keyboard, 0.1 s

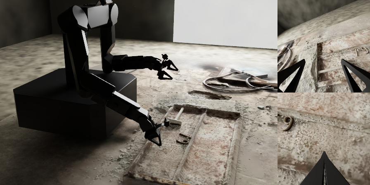R 105 803 1437, 50 87 -5, -13 1 -99, 0. L 220 583 1939, 88 37 -31, -43 30 -85, 99. Camera 879, 0 34 94, 100 0 0

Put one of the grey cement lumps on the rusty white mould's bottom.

R> d5 f5 l1
